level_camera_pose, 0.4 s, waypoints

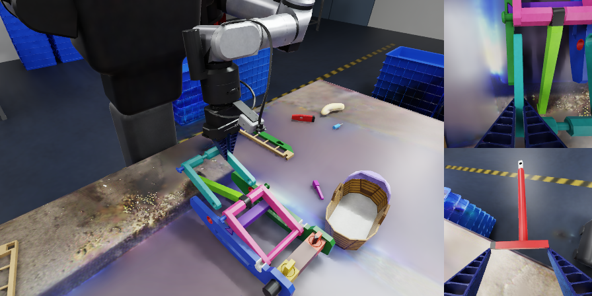R -638 425 365, -66 74 13, 43 24 87, 87. L 16 435 542, 14 98 -17, -75 -1 -66, 12. Camera 550, 0 60 80, 100 0 0
R341606341434574513543524587087 L504609385514598483425499434012

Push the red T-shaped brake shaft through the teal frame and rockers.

R361611342454582535582524552046 L504609386514598483425499434000
